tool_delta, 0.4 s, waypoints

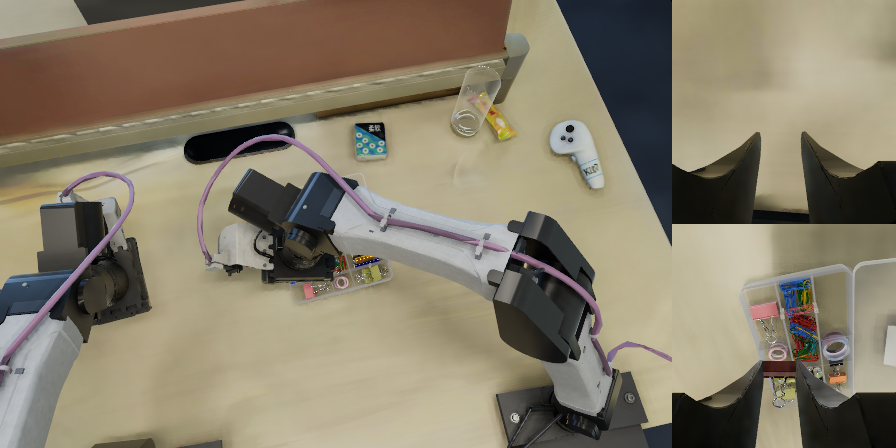R -35 788 249, -22 97 1, -7 -2 100, 24. L -294 759 194, -11 92 38, 97 0 26, 30. Camera 868, 0 92 38, 100 0 0

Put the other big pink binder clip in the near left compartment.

R512485532507497484489 L500500500500500500500
